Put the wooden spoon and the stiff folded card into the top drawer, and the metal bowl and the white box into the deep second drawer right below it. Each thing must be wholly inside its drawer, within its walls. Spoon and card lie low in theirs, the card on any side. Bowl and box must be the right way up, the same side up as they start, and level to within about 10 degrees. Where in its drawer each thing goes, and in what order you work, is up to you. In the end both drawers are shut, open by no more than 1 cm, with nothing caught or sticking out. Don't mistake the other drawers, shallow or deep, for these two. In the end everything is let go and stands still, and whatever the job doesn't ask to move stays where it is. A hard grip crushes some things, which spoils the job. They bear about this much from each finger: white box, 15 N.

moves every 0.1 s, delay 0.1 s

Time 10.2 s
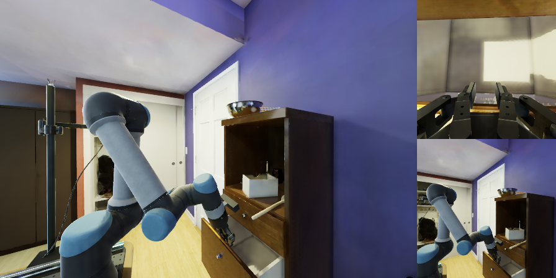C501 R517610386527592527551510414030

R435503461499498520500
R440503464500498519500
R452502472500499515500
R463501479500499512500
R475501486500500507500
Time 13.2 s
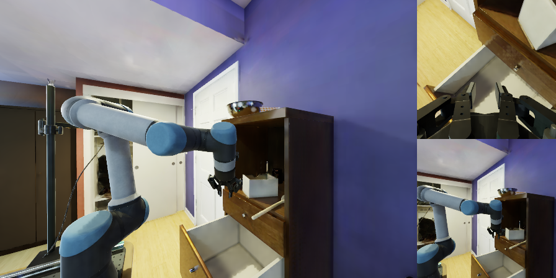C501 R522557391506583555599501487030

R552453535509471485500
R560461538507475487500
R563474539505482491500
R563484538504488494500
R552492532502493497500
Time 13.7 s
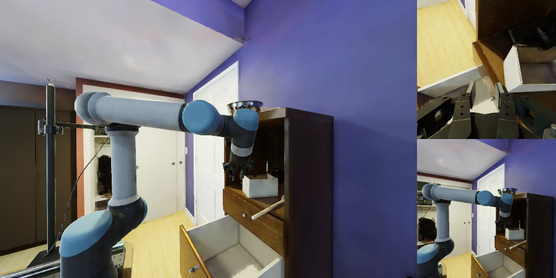C501 R536546401502579561599490509030

R542497526502496498500
R529499518
R518500512
R511500507
R507500504
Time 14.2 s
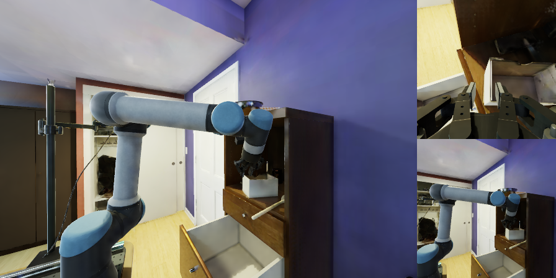C501 R546546406501578562599488513030

R505500503
R504500502
R504500502
R502500502
hold
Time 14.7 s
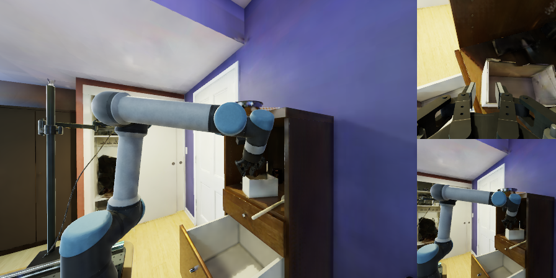C501 R547546407501578562598488513030

hold
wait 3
R499506503
R499513507
R500522514
R500530520500501500500
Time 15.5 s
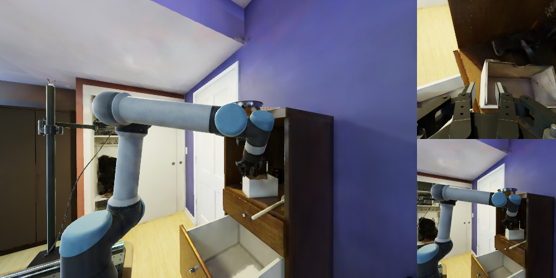C501 R547548409502578562598488513030

R500531521
R500529521
R499521515500501501477
R499514510500500501477
R499509506500500501477
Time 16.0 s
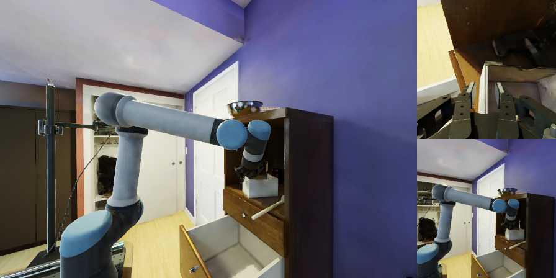C501 R547554414502578562599488512030

R499506503
R498499501500500501489
R498494500
R490490499
R482486498
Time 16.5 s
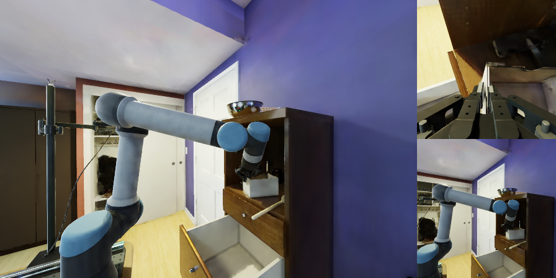C501 R547555415502578562599489512007

R471485497
R462486495
R464490495
R468492495
R478495496
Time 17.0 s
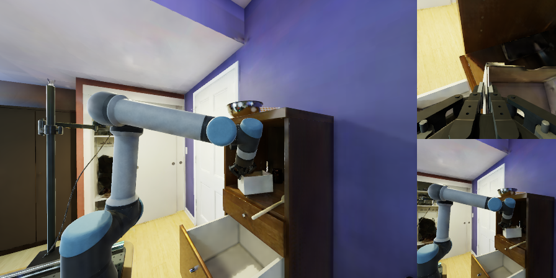C501 R538551414501578563599489512007

R486496497
R491497498
R495498498
R497498498
R498499498
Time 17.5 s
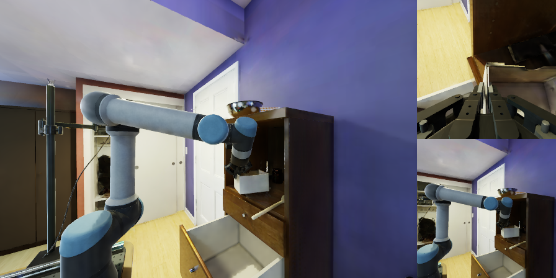C501 R535550413501578563599489512007

hold
hold
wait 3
R494500499
R486499497
R466498491
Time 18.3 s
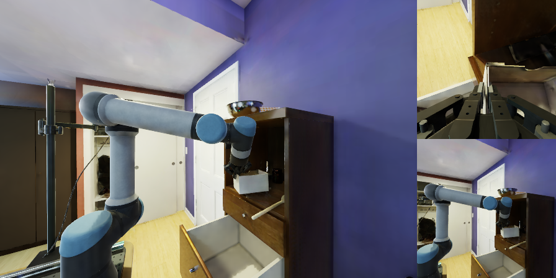C501 R534550413502578562599489512007

R447496485
R425495478
R409494474
R407499474
R410505475500500501500
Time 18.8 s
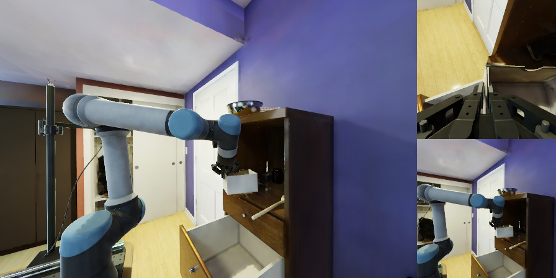C501 R514549407502578562599489512007

R427521480499501504500
R442536485499501506500
R461560490499502510500
R476579494499503513500
R486595497499504515500
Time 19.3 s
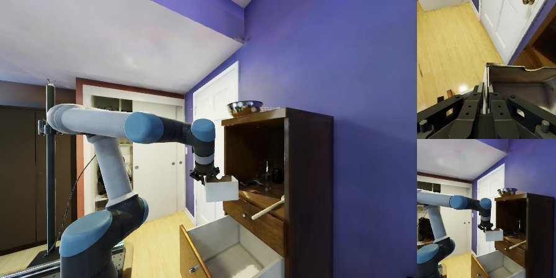C501 R495559402498579562599495511007

R492605498499504516500
R496607499499503514500
R497607500499502511500
R501604503499501508500
R504602505499501505500
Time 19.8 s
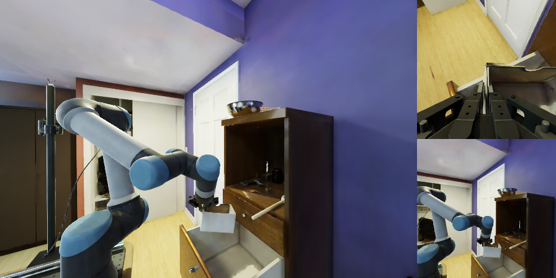C501 R494593401488578561599509507007

R515594511
R525587517
R535578523500500499500
R541572528501499497500
R543564530501498492500
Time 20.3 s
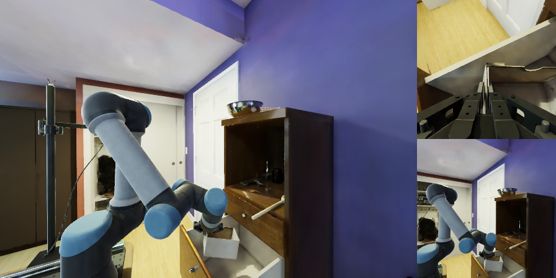C501 R501616405488579560599510507007

R543559530502497488500
R541552529502496485500
R538548528502496483500
R532541524502496486500
R526536521502497489500
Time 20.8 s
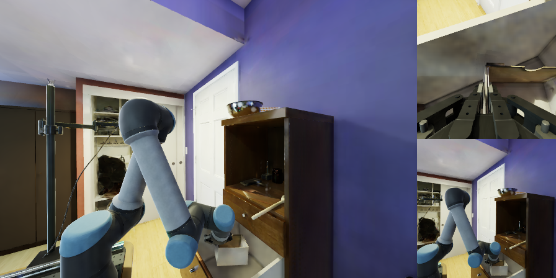C501 R514634414497579561599495511007

R520530517501498493500
R516525514501499496500
R511518511
R507512507
R504507505
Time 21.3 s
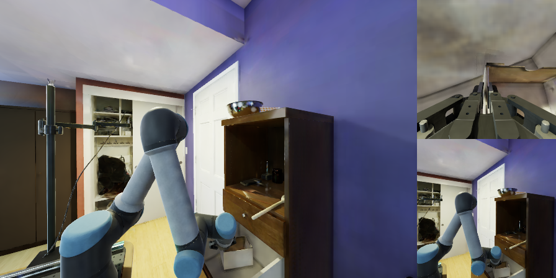C501 R518640417500579562599490512007

R502504503
R502502502
R501502502
R501501502
hold
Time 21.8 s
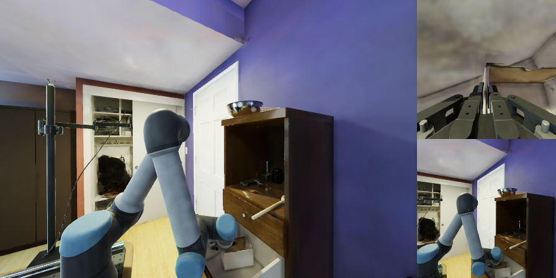C501 R519641418500578562599490512007

hold
hold
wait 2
R500500500500500500524
R500500499500500500524
R500494496500500500524
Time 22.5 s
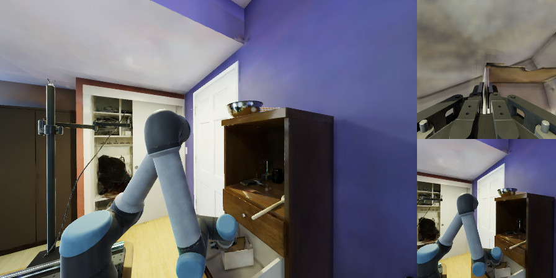C501 R519641418500578562599490512013

R500487492500500500524
R497469484498500500511
R494453476497500501500
R483436471493501502500
R473424469488501504500
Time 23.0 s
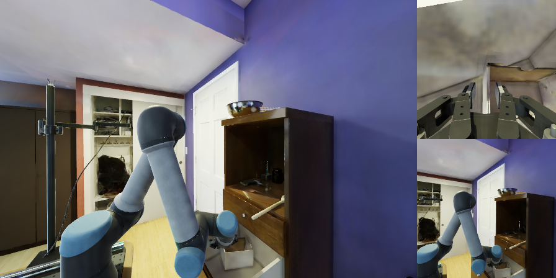C501 R518633414500579561599491512030

R465413470485502505500
R460405471483502505500
R464396476485502503500
R470389481486502500500
R480384488490501496500
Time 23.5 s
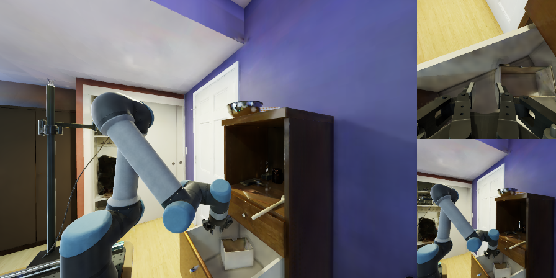C501 R508603405497588548599497511030

R488380494492500493500
R493378498494500492500
R496377500495499491500
R498377502495499490500
R498377503495499489500
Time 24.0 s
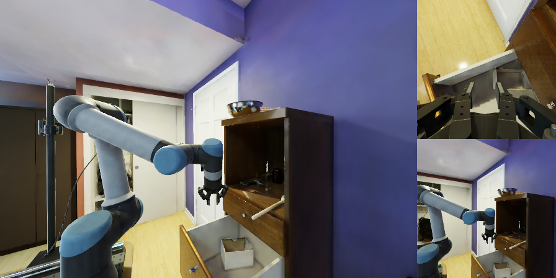C501 R506571405503591542599491512030

R499377504495499489500
R500377505494498488500
R501378507494498488505
R502378508493497488505
R503380510492497487505
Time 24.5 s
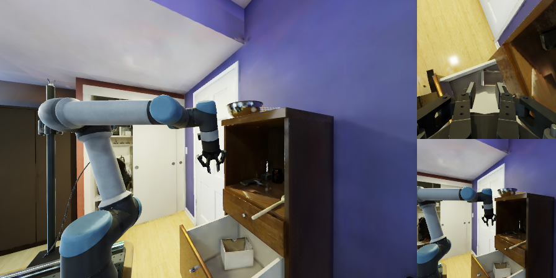C501 R507534406513592537597481514030

R503380512491496487505
R504382513489496486500
R505383515489495486500
R506384515488495486500
R507385516488495486500
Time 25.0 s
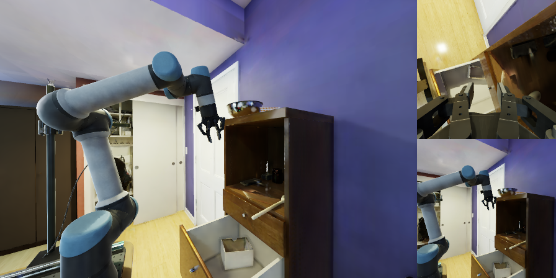C501 R509499410524593529593469521035

R508386516488495486500
R508388516488495486500
R514401518490496487500
R520414521491496489500
R531436525493497492500
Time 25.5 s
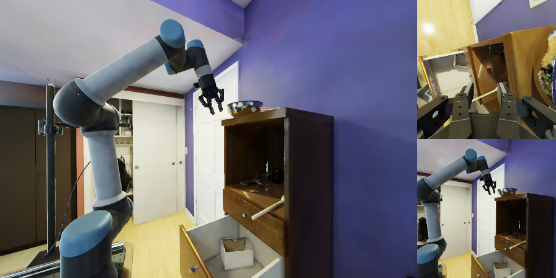C501 R513466415536591519586460530035

R540454528495498494500
R539472525497499496500
R535485521
R524493514
R515497508
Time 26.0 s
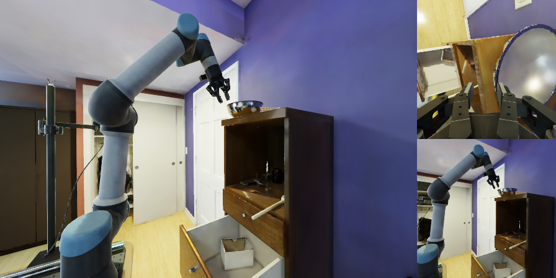C501 R524455423540590516584456533035

R507499504
R503499502
hold
hold
hold
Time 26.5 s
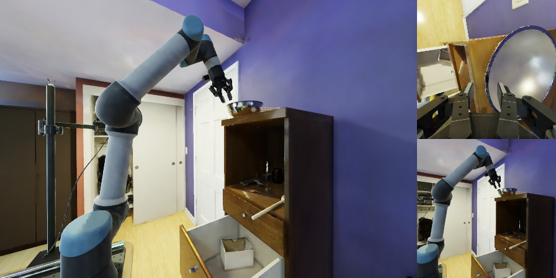C501 R526454424541590516584456533035

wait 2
R502506501
R504512503
R508521505
R511528506
R511528505
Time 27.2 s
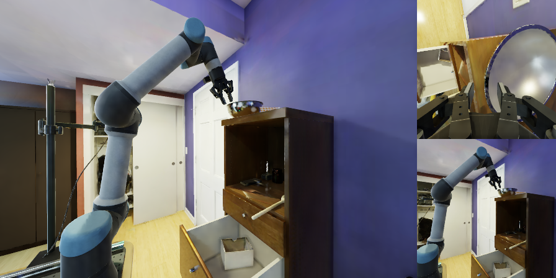C501 R527458425540590516584457533035

R510526505
R506518503500500500465
R503511502500500500465
R501505501500500500465
hold
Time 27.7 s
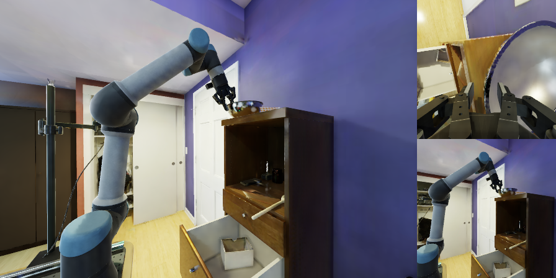C501 R530465426540590516584457533022

R498500500500500500478
R498499499500500499492
R496492498500500499492
R495485497500500499492
R486481490
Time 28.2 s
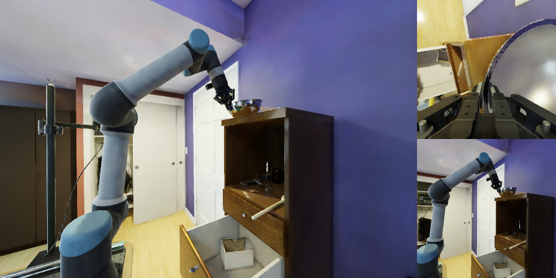C501 R529463426540590516584457533008

R478479482
R476483480
R476485480
R482489485
R488493490
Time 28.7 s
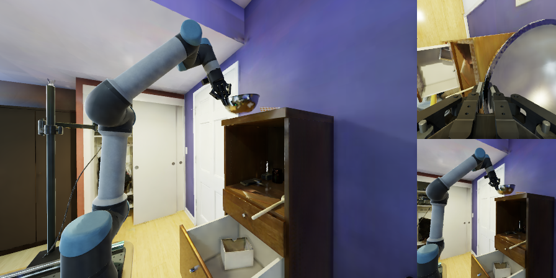C501 R523459421541590515584456533008

R494497494
R497499497
hold
hold
hold
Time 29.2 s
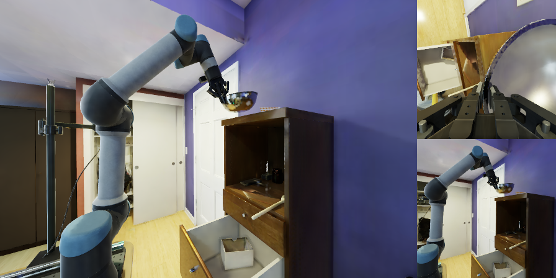C501 R521458420541590516584456533008

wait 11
R494499496
R488499493500502501492
R471499483500505502492
R455499474500508502492
R435499462500511503492
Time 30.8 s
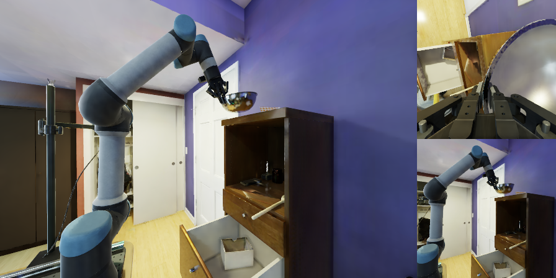C501 R518458418540590515585457532008

R420500454499513503492
R418504452499515503492
R420508453499516503492
R435521461499519504492
R449533468500520504492
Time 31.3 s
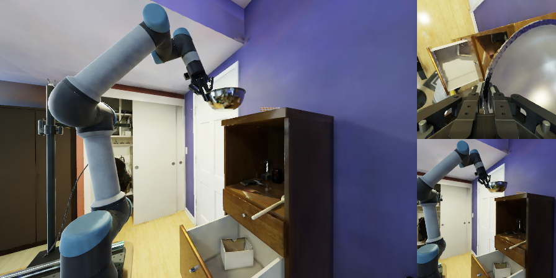C501 R496459405539592508590460519008

R467553477500524504492
R482568484500527504492
R493581489500529503492
R500589493500531503492
R504593497500532503492
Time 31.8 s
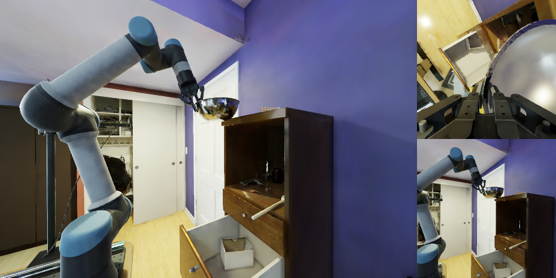C501 R490478399536593498593464494008

R506595500500532502492
R508595503500532502492
R510596505500532502492
R511595507500532501492
R512595509500532501492
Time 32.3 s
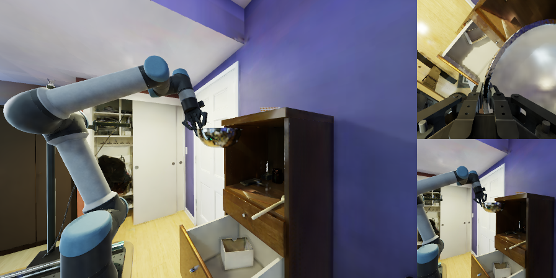C501 R493506400530594487587467464008

R513597510500532501492
R514598511501531501492
R514601510501529501492
R514603510501528501492
R513606509501525501492
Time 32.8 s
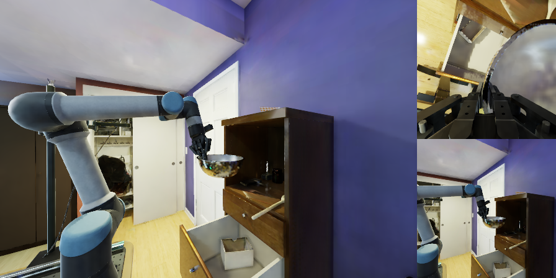C501 R497535403524595479571468437008

R512609508500523501492
R512611507500521501492
R511612506500520501492
R512611502501518501492
R513609499501516501492
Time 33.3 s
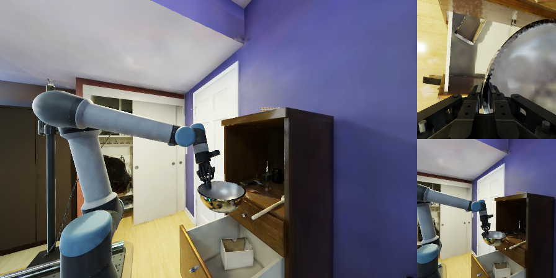C501 R502568406518595475555469422008

R514605493501512501492
R516602487501509501492
R517599483501507501492
R518597480501505501492
R515593481501504501492
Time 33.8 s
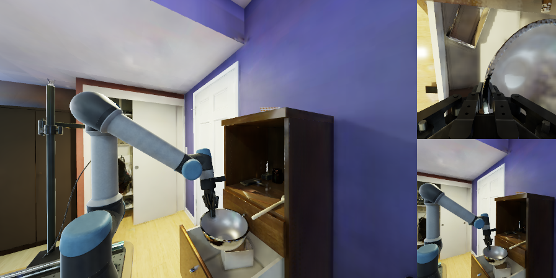C501 R507599403515595474546470417008

R512589482
R508585485
R505582487
R503574490
R501566492
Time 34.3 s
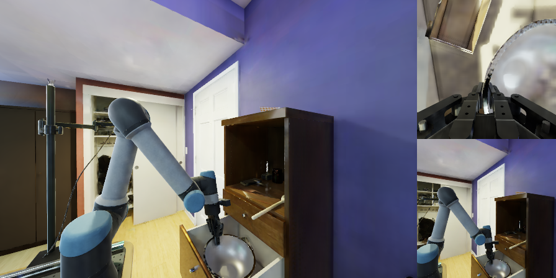C501 R511625399514596474545471415008

R500554494
R499545495
R499535496
R499529497
R499520498
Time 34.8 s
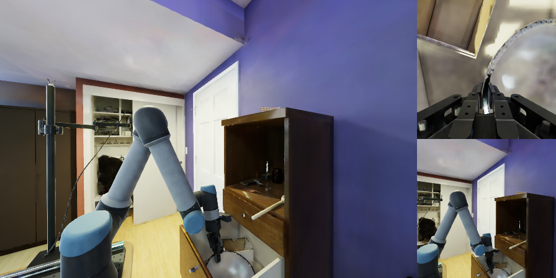C501 R511640397514596474545471415008

R499513498
R499508499
R498504499
R498502499
R498501499
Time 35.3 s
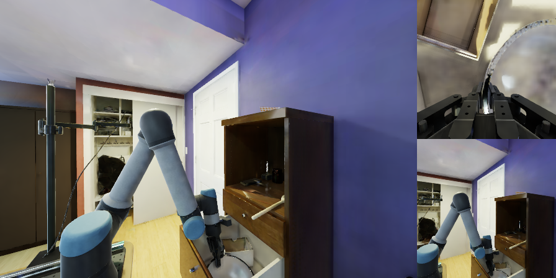C501 R511642397514596474545471415008

R499501499
hold
hold
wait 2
R500500500500500500522
R500500500500500500522
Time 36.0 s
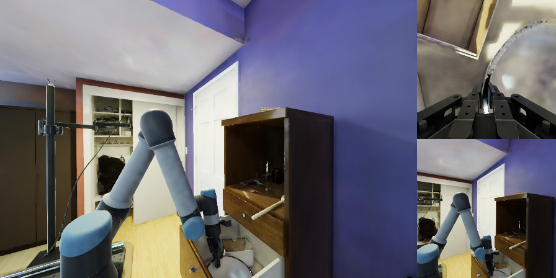C501 R511643397513596474545471415008

R499493501500500500522
R498487502500500500522
R497468501500500500513
R495450500
R493434493
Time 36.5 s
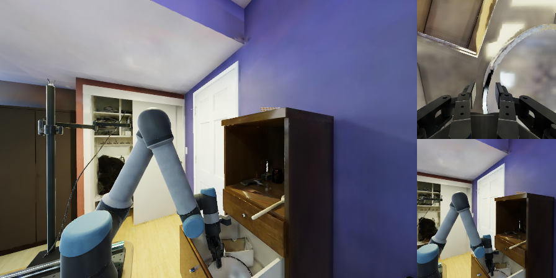C501 R511639397513596474545471415030

R491424486502500500500
R484423482507500500500
R478426479512500501500
R467434480521500503500
R458441482529499504500
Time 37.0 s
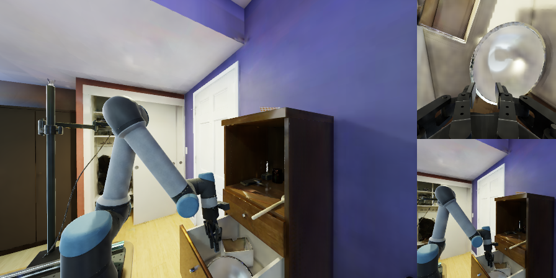C501 R506617392512597481545477414030

R451447484534499505500
R447450486538499506500
R444457484539499506500
R442463481540500505500
R445476477536500504500
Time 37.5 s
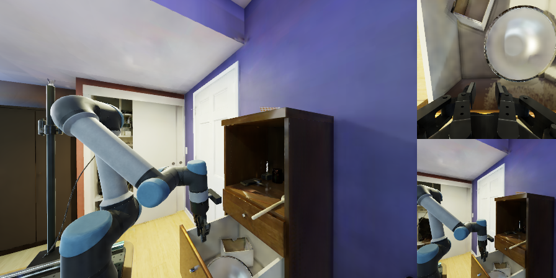C501 R491602386504598517546514412030

R448487474533500503500
R460503477526500502500
R469516481520500501500
R482531489513501501500
R492543495508501500500
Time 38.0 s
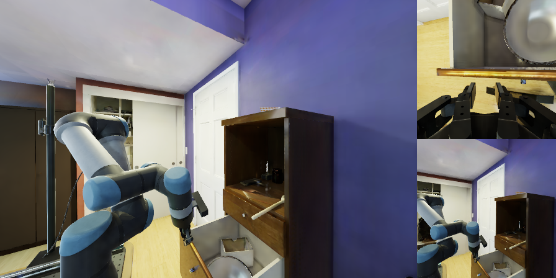C501 R478602379500589545545540420030

R498542499504500500500
R501538501
R501526501
R501516501
R500509501
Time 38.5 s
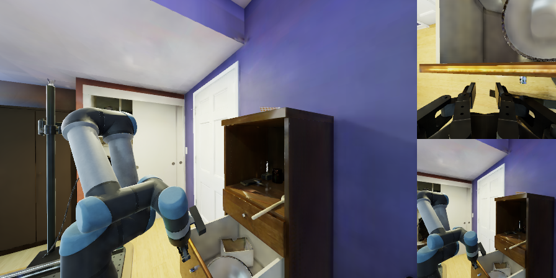C501 R477613379500588548545543422030

R500504501
R500502501
hold
hold
hold
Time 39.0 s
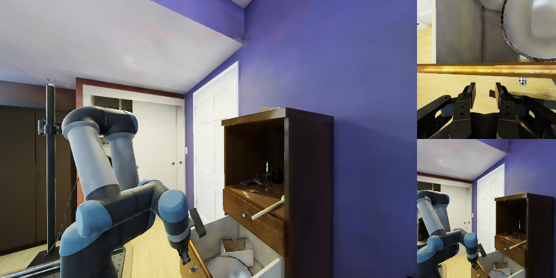C501 R477614379500588548545543422030

hold
R503500502
R507500504
R511500507
R515499508
R520499510500501498500
R523498511499501497500
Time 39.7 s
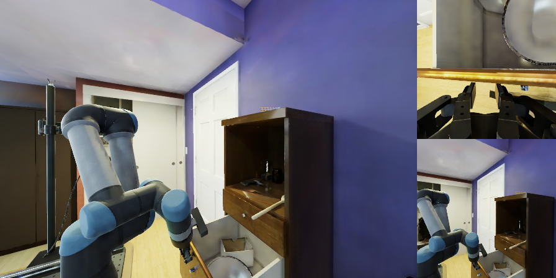C501 R479614381500588548545543422030

R534498517498502492500
R544498523497503488500
R556498529497504483500
R565498533496505480500
R570497536496505478500
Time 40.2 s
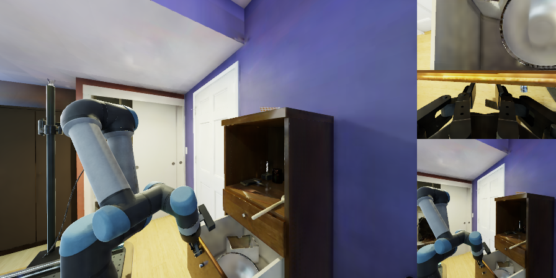C501 R491615387510588546547536420030

R572497538496505477500
R572497538496505477500
R571496538496505477500
R562496534497504480500
R554497529497504483500
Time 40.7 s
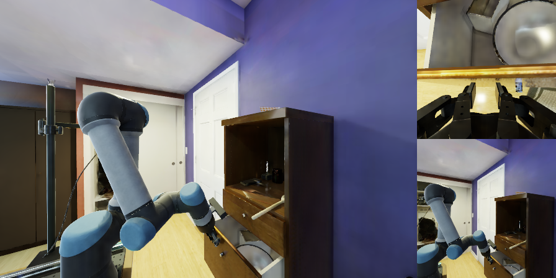C501 R512614398533585541550521416030

R551497527498503488500
R550498526499502492500
R547498525499501495500
R545498523
R538498519
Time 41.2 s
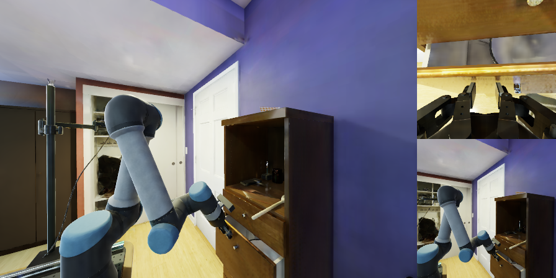C501 R527614407542582538550515414030

R531498515
R522498510
R515498506
R509499503
R506499501
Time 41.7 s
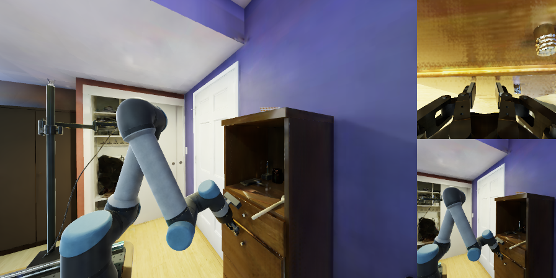C501 R533614411542582538550514414030

R504499500
R503499499
R503499499
R502499499
hold
